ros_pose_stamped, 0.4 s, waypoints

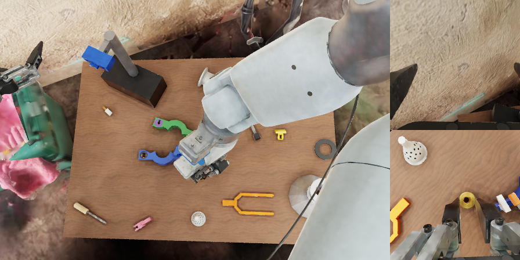R 266 -114 132, -27 26 -93, 70 71 0, 19. L 481 209 383, 95 -15 -28, -15 -99 -1, 101. Camera 147 -199 967, 26 11 -96, 3 -99 -11
right_pose: {position: {x: 0.2661, y: -0.1137, z: 0.1321}, orientation: {x: -0.374, y: -0.907, z: -0.072, w: 0.178}}
right_gripper: {position: 0.0186}
left_pose: {position: {x: 0.4812, y: 0.2092, z: 0.3832}, orientation: {x: 0.796, y: -0.064, z: 0.600, w: 0.044}}
left_gripper: {position: 0.1014}

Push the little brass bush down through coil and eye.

right_pose: {position: {x: 0.2692, y: -0.1131, z: 0.1436}, orientation: {x: -0.367, y: -0.910, z: -0.071, w: 0.179}}
right_gripper: {position: 0.0040}
left_pose: {position: {x: 0.4812, y: 0.2093, z: 0.3833}, orientation: {x: 0.796, y: -0.064, z: 0.600, w: 0.044}}
